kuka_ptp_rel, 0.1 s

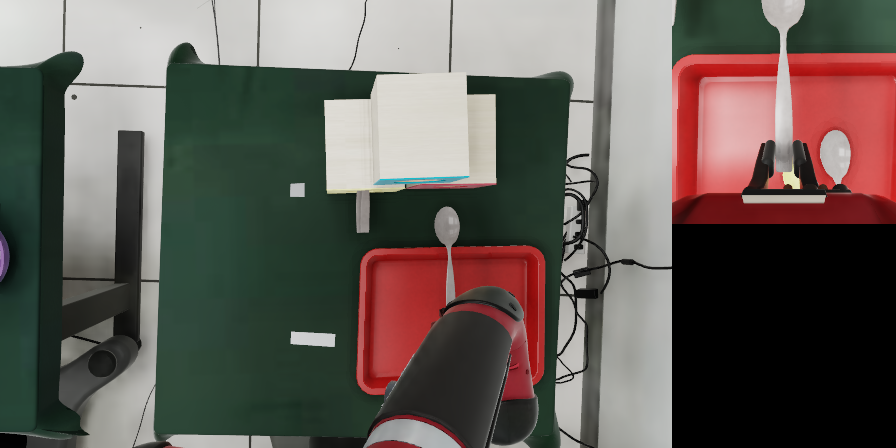R joints -3 -19 -25 89 -102 -27 199, 495 -173 103, 27 0 -96, 0 -100 0, 15. Camera 666 35 1050, -2 -1 -100, -1 -100 1

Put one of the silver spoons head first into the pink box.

PTP_REL {A1 0.15, A2 0.42, A3 -0.25, A4 -0.71, A5 -0.43, A6 -0.38, A7 0.97}
GRIP(0.0)
